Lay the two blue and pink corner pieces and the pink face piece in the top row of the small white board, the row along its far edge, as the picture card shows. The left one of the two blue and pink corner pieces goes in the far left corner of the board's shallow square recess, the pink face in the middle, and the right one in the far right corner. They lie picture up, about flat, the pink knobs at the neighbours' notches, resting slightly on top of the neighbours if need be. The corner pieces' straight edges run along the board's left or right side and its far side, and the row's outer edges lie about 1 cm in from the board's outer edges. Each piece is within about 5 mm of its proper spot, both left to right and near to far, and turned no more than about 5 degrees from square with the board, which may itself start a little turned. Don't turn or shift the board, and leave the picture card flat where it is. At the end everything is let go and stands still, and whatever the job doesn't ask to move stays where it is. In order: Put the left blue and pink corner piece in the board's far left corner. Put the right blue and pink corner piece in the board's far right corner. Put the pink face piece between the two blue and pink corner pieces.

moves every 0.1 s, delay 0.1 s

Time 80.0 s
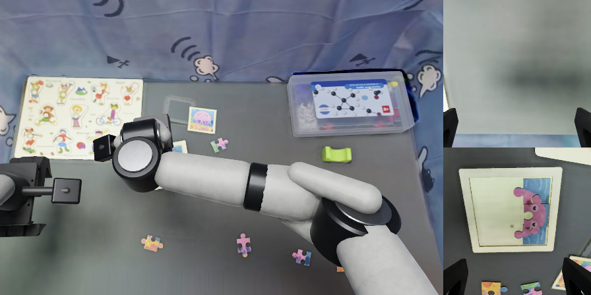C573 R467662295500600500481500598070e538593256 L414652268500600500505500400089e396550197

hold
hold
hold
hold
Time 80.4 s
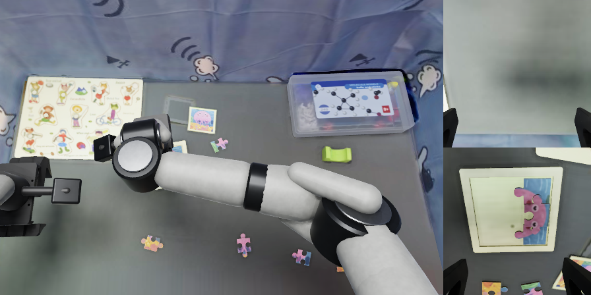C573 R467662295500600500481500598070e538593256 L414652268500600500505500400089e396550197

hold
hold
hold
hold
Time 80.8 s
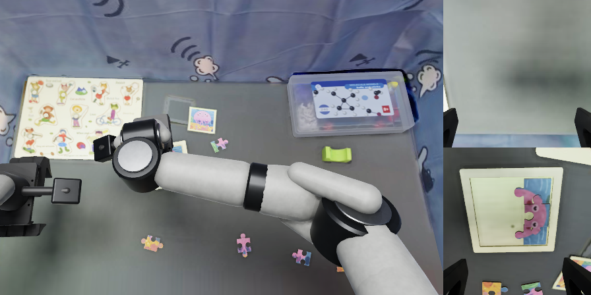C573 R467662295500600500481500598070e538593256 L414652268500600500505500400089e396550197

hold
hold
hold
hold
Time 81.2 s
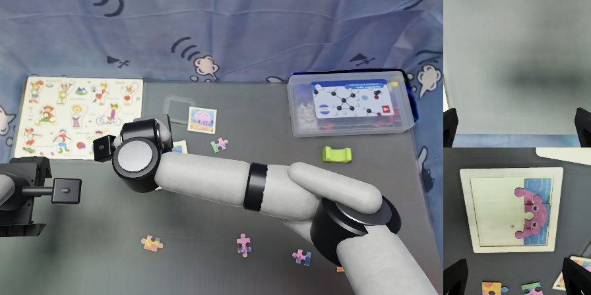C573 R467662295500600500481500598070e538593256 L414652268500600500505500400089e396550197

done
